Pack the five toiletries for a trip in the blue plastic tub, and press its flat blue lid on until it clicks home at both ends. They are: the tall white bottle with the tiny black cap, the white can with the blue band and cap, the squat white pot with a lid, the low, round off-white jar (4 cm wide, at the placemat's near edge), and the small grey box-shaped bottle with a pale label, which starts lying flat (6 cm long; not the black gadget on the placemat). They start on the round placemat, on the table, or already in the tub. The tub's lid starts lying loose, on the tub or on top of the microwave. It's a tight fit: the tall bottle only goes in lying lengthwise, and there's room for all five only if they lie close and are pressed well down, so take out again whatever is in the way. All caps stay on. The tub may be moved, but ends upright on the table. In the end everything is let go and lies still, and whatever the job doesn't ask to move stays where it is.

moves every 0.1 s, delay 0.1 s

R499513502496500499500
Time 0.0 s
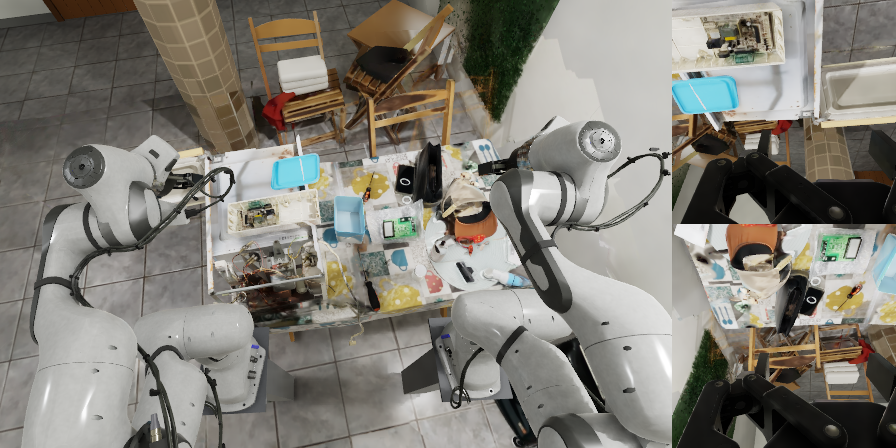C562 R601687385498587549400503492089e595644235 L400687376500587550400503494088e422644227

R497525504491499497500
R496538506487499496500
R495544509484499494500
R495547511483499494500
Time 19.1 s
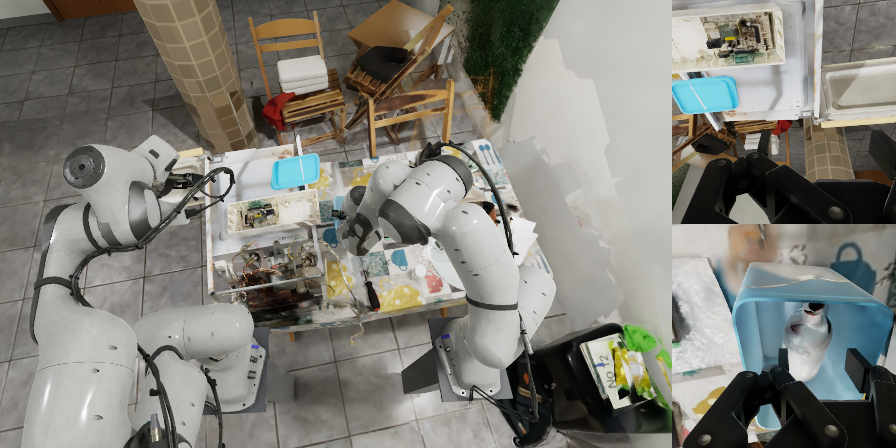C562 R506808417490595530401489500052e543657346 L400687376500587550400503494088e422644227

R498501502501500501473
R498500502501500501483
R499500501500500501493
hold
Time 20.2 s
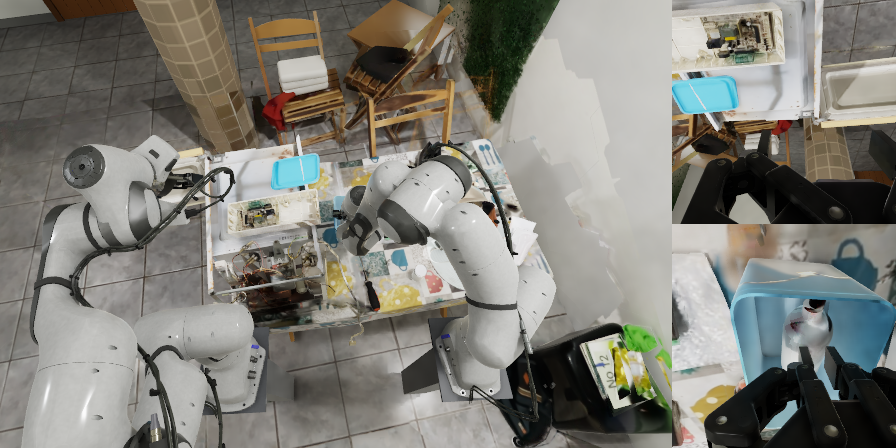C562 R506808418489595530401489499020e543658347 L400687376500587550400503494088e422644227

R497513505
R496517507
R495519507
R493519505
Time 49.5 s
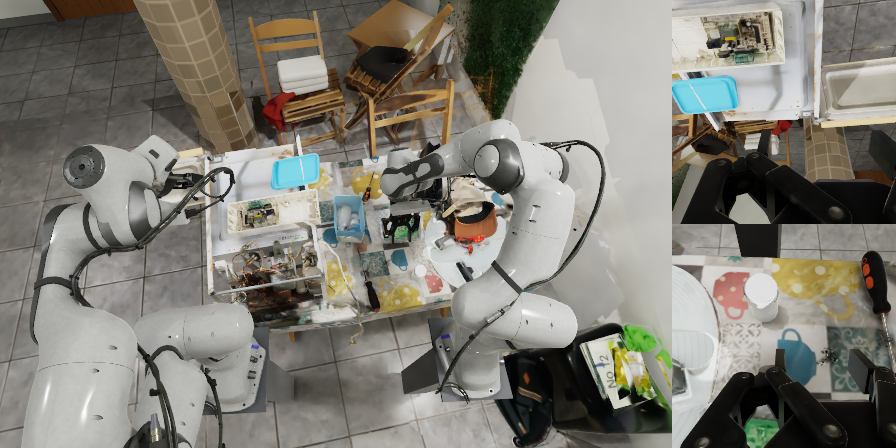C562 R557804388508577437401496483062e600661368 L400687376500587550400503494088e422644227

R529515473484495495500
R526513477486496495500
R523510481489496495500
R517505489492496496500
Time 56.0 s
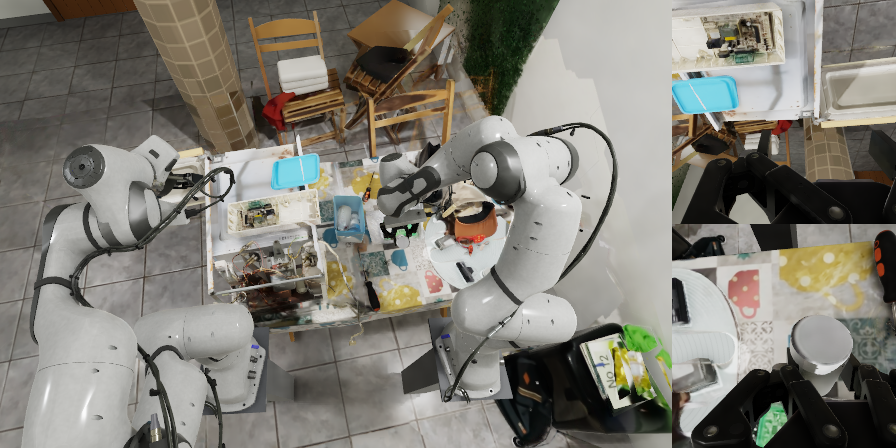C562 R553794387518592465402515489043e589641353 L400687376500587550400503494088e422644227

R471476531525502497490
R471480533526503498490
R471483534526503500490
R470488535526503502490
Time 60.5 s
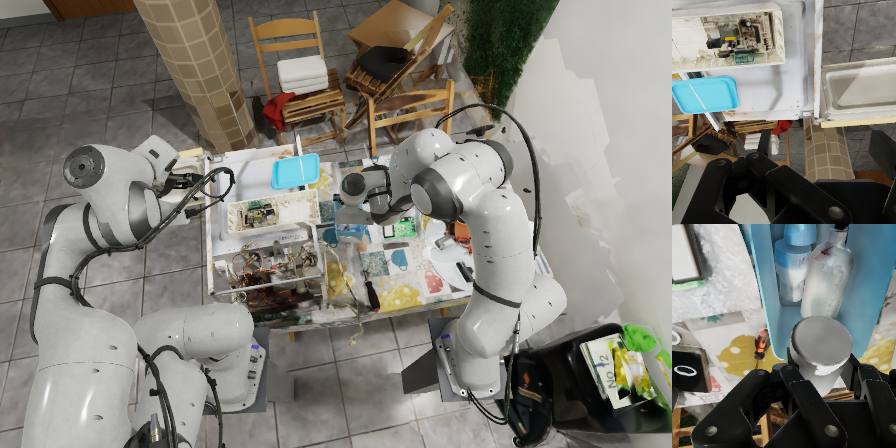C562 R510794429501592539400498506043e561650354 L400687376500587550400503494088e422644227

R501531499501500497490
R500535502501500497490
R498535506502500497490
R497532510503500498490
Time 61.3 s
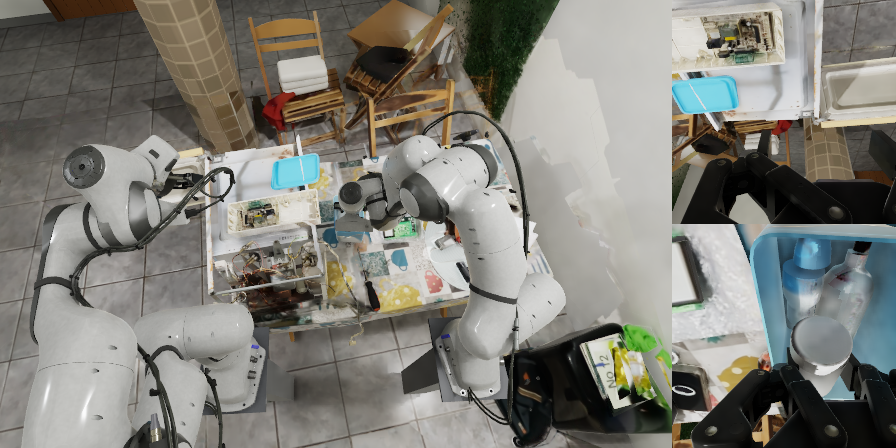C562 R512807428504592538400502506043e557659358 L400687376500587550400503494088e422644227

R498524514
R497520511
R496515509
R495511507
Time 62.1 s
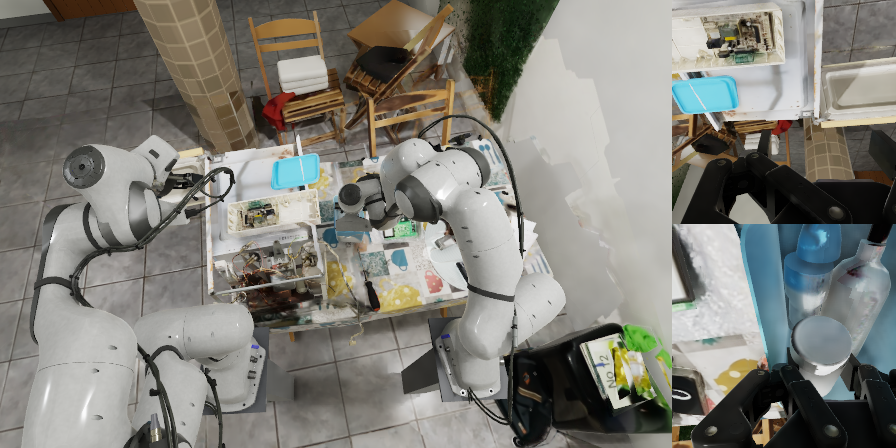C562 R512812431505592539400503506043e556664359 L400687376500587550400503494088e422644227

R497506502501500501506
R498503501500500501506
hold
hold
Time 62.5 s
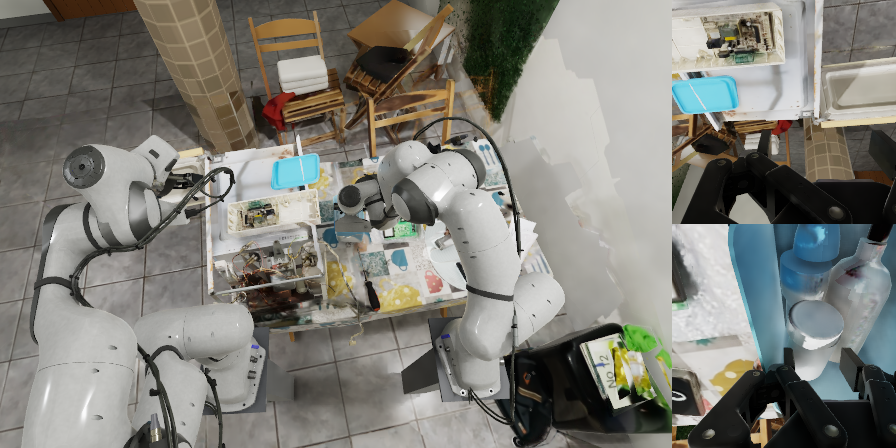C562 R511813432504591540400502505048e554665359 L400687376500587550400503494088e422644227

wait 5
R500493498
R499486497
R498478495
R498470494
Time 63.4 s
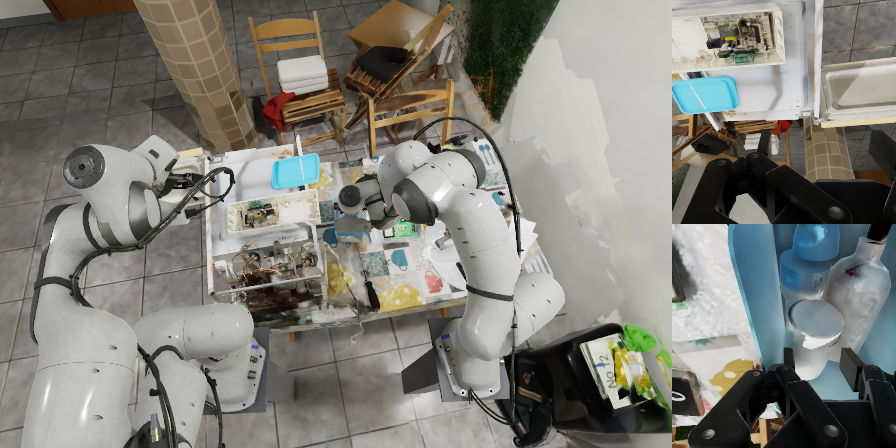C562 R511813432503591540400501505048e554664359 L400687376500587550400503494088e422644227

R500472493
R504477492
R507484492
R508489492
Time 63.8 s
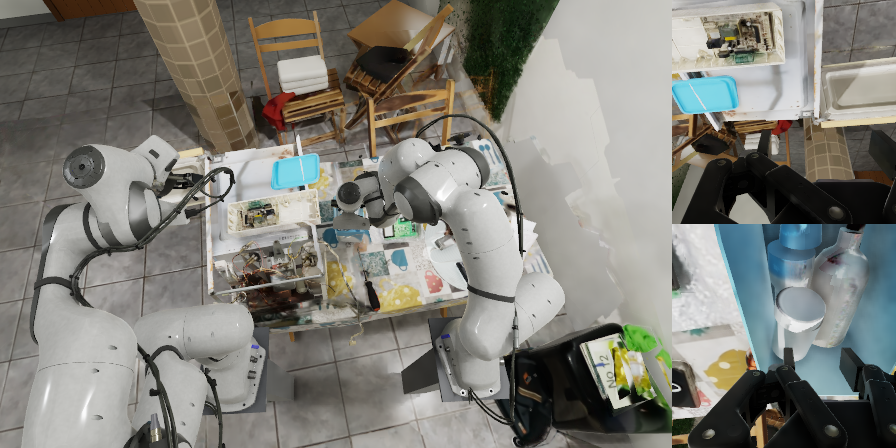C562 R509808432502591541400500505048e555662358 L400687376500587550400503494088e422644227

R508491492
R507492494
R506493496
R504495498
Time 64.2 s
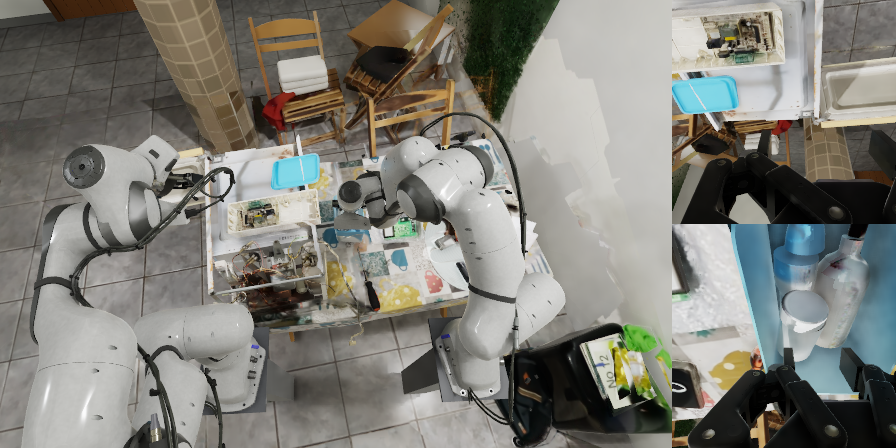C562 R510806430503592539400501505048e556660358 L400687376500587550400503494088e422644227

R501498500
R500500501
R499502502
R499502502
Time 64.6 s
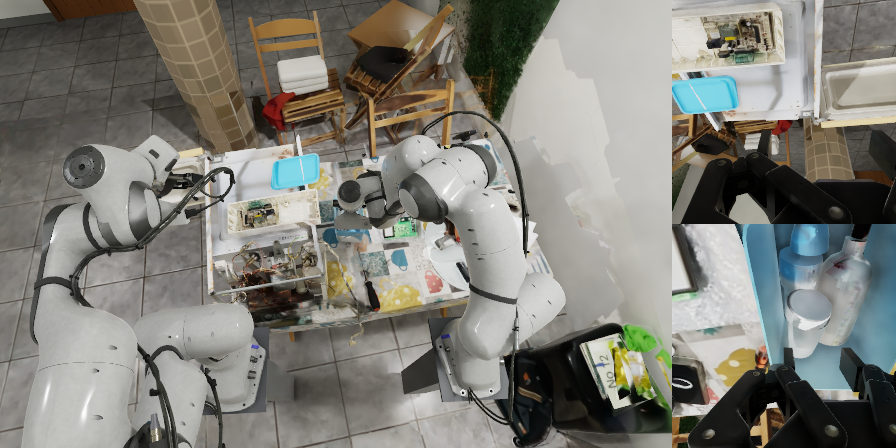C562 R511805430504592540400502506048e557658357 L400687376500587550400503494088e422644227

R499502502
R499502502
R499502502
R499502502
R499502502
R499502502
R500490499496499504500
R502477497491499509500
R505464494486498513500
R510453490484496515500
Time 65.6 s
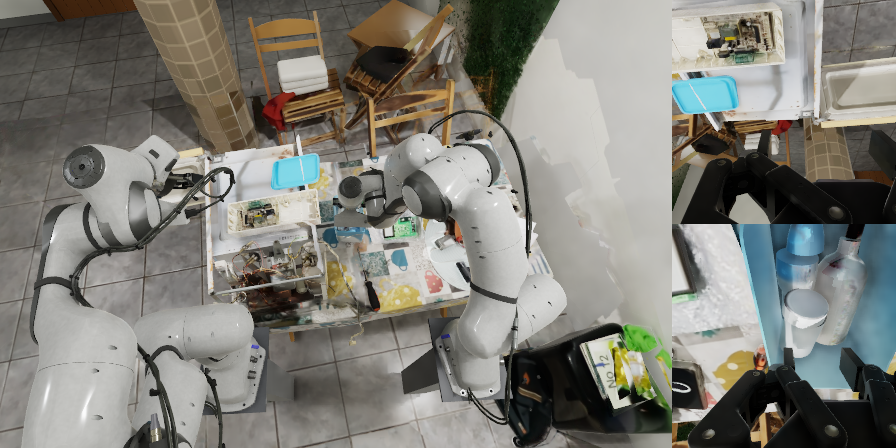C562 R510803430500594533400498506048e564656359 L400687376500587550400503494088e422644227

R523456485485490511500
R534464479488484505500
R542478474491479498500
R543487472493476493500
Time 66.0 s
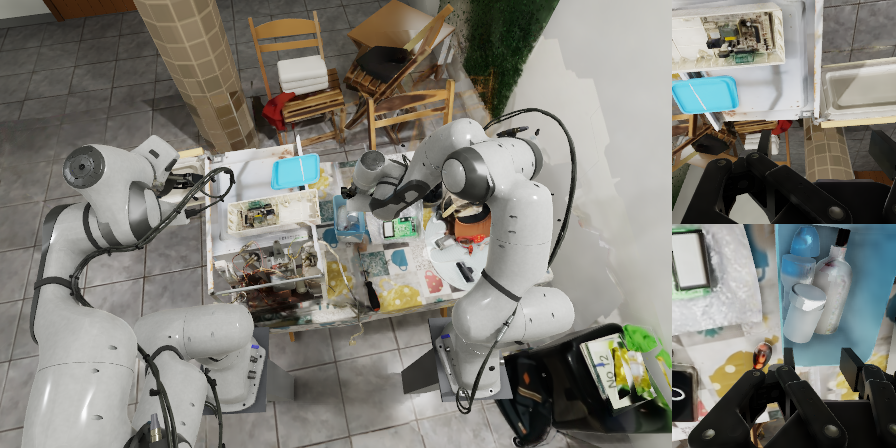C562 R518792429489598518401489495048e582651361 L400687376500587550400503494088e422644227

R542492473495475491500
R542492475496474490500
R543492477496474490500
R545491479497475490500
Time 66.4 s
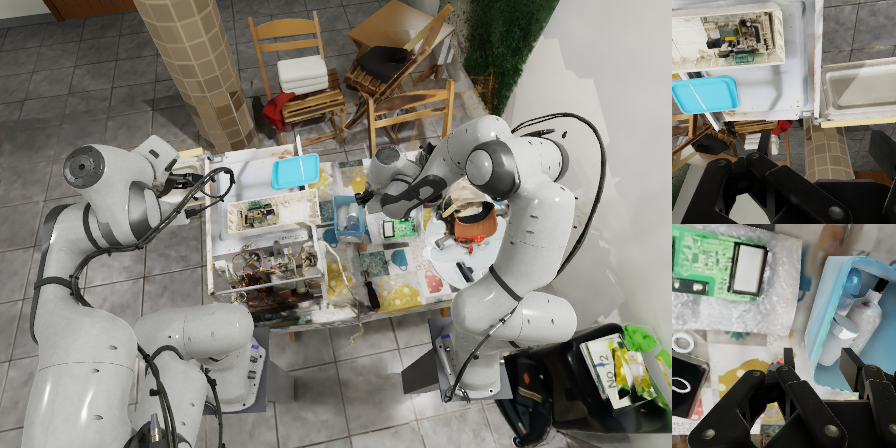C562 R531792423493599511405497469048e592647359 L400687376500587550400503494088e422644227

R546491480497475490500
R546492480497475490500
R545494481497474490500
R545495482498474489500
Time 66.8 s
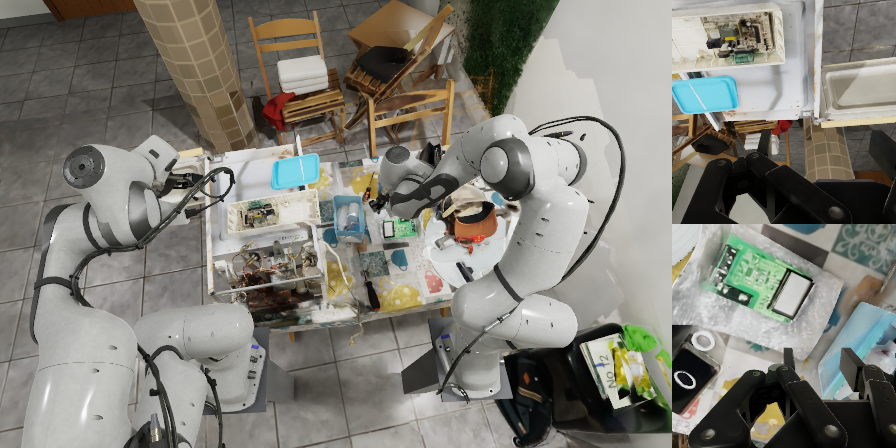C562 R542792418499600506414502449048e597645357 L400687376500587550400503494088e422644227

R544497483498474489500
R544498484499474489500
R544500486499473489516
R545502487499473489516
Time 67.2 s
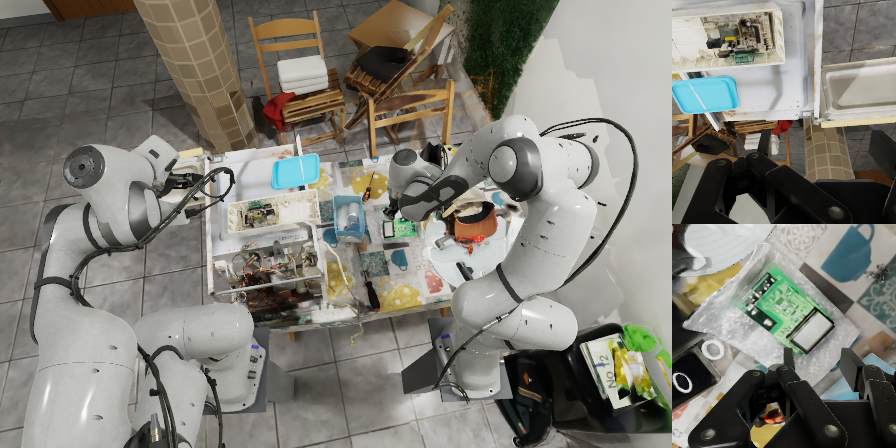C562 R555794413508600502433507426051e600643355 L400687376500587550400503494088e422644227

R546504488499473489514
R545506489499474489500
R544508489499474489500
R543510489499473489500
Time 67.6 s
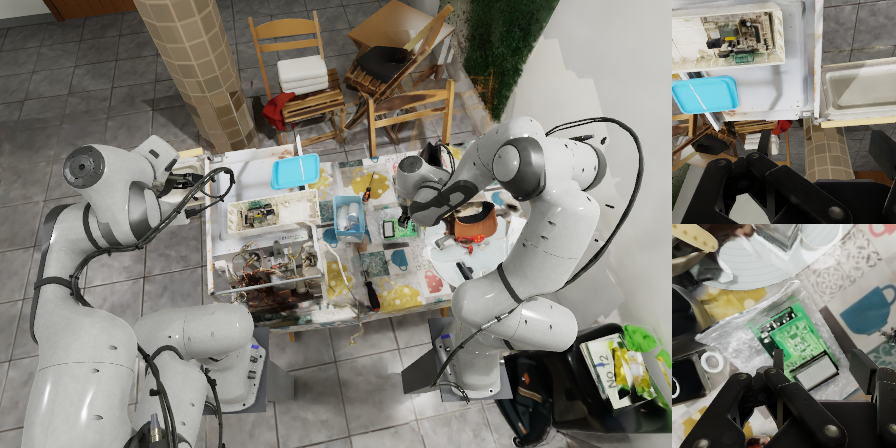C562 R568798409517599501456509411065e602642354 L400687376500587550400503494088e422644227

R542512490499473489500
R540514490499473489500
R538517491499473489500
R536519491498473489500
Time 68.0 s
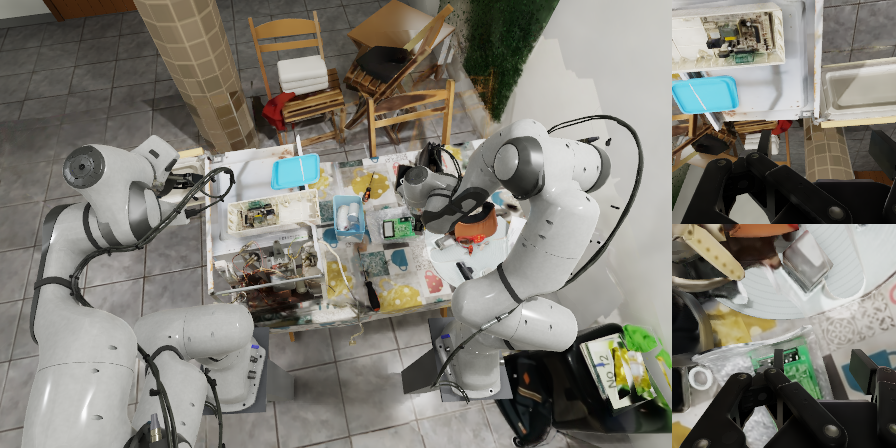C562 R580802405526596504482509402065e603643355 L400687376500587550400503494088e422644227

R534522491498473490500
R533523491497473490500
R531523492497475491500
R527520493498478492500
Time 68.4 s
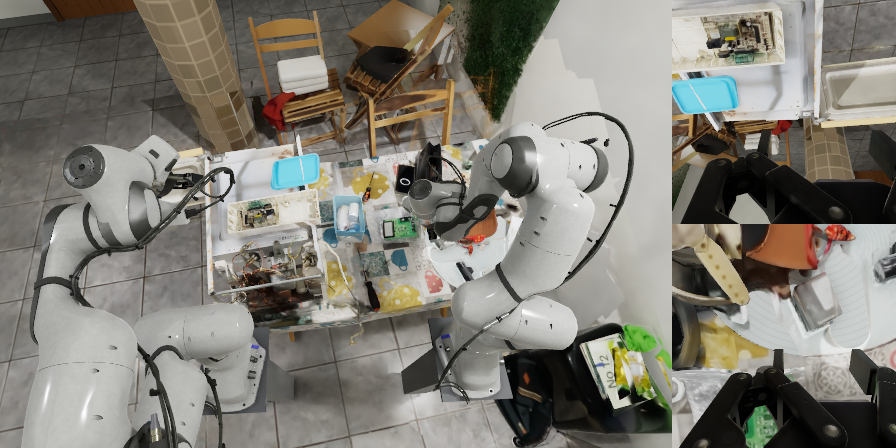C562 R590807402534594508506507400065e603645357 L400687376500587550400503494088e422644227

R522517495499481493500
R514511498500486496500
R511509500500488496500
R510508501500489497500
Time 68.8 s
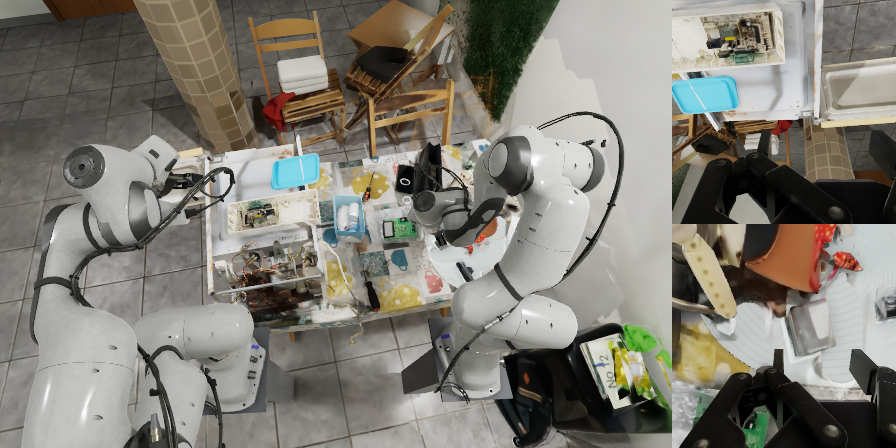C562 R597812399538592512524502403065e604648359 L400687376500587550400503494088e422644227

R509508501500490497500
R509508500500491497500
R508508500500492497500
R507508501501492498500
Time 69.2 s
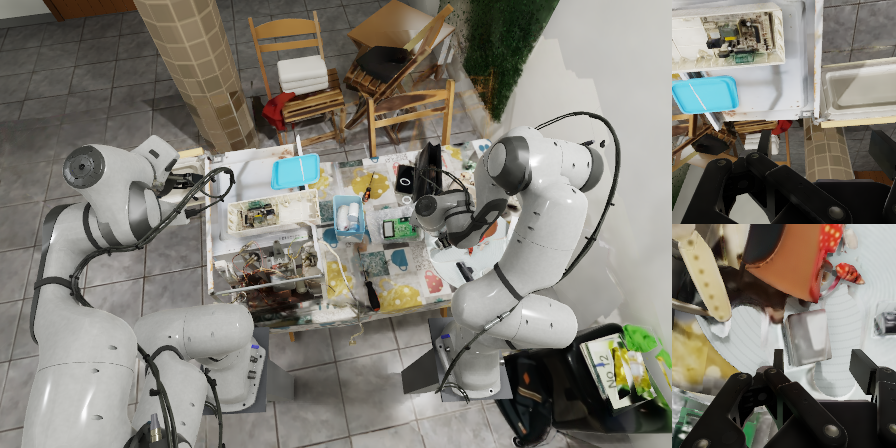C562 R600814399540591513531500405065e604649360 L400687376500587550400503494088e422644227

R507508501501492498500
R506507501501493498500
R504505502501495499500
R501504503501496500500
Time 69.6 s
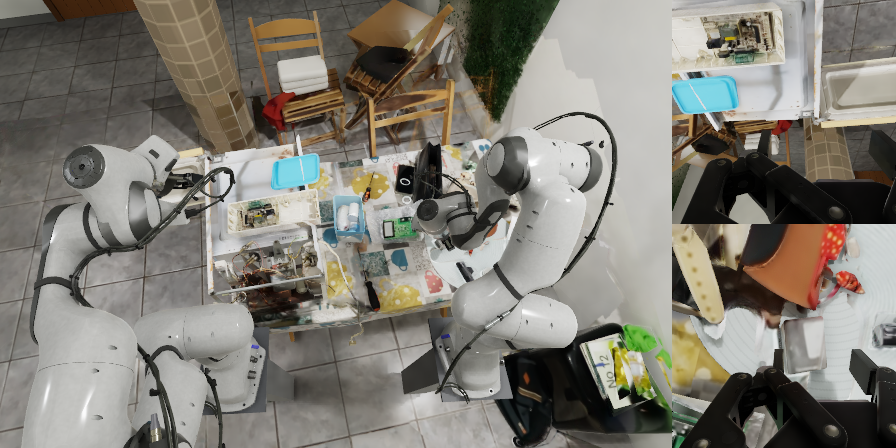C562 R602815398541590515536499407065e604650361 L400687376500587550400503494088e422644227

R500503504502497500500
R499503504502497500500
R499503504
R499503503
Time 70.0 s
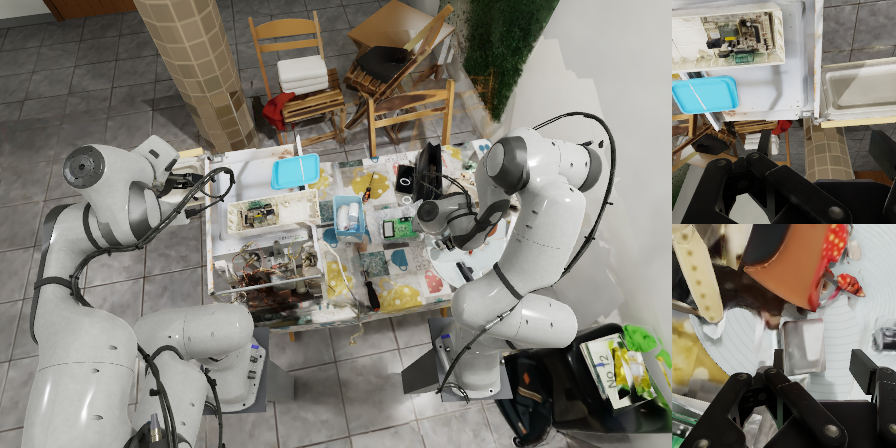C562 R603815398541590516539499408065e604650361 L400687376500587550400503494088e422644227

R498502503
R498502501
R498501501
hold
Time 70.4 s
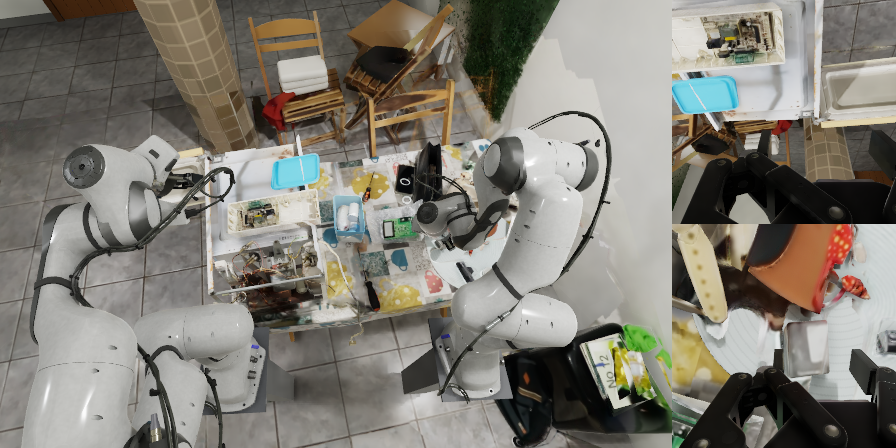C562 R603816399542589518539500408065e603651361 L400687376500587550400503494088e422644227

hold
hold
hold
hold
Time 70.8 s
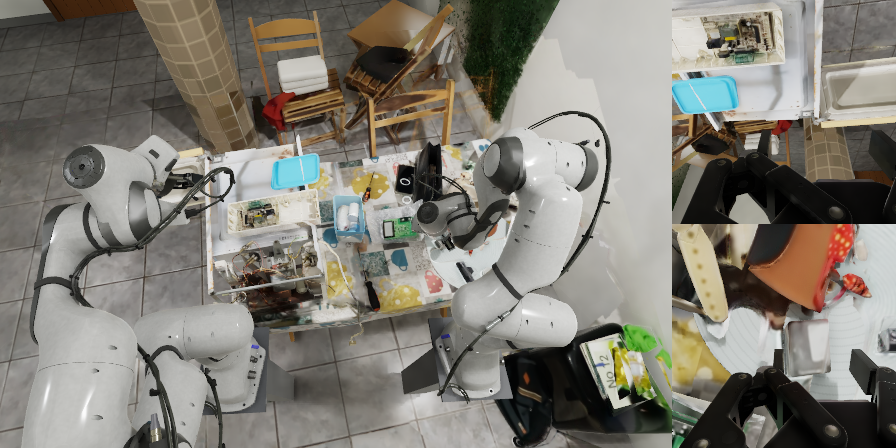C562 R602816399541590517539500408065e603651361 L400687376500587550400503494088e422644227

hold
R504509503500498500500
R508519506500496500500
R509526506499497500500
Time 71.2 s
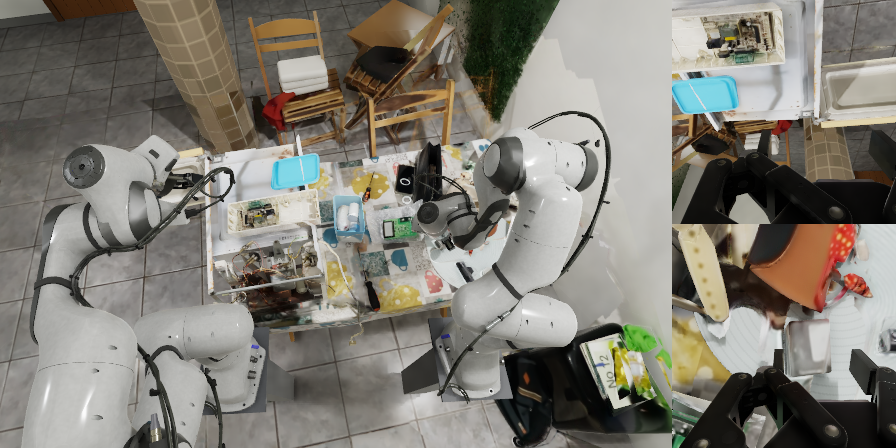C562 R603817400541589519541501409065e603652362 L400687376500587550400503494088e422644227

R507530505
R505531504
R503530504
R502522503
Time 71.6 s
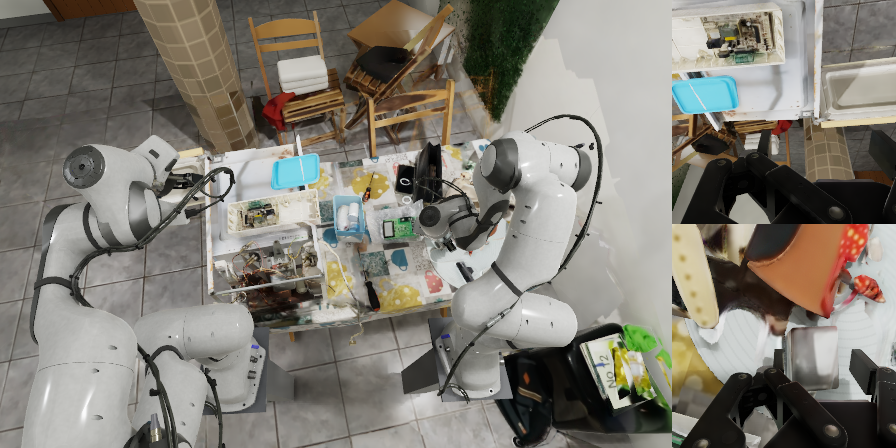C562 R605824400541590518542500409065e604657365 L400687376500587550400503494088e422644227

R501514503
R500507503
R500502503
R500500502
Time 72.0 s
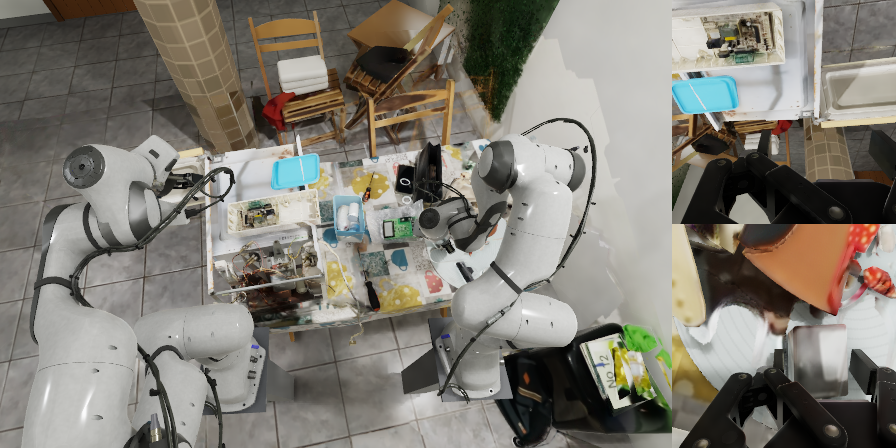C562 R606828401540590518542499409065e605662368 L400687376500587550400503494088e422644227

hold
R500500500501500500460
R500500500501500500460
R500500500500500500460
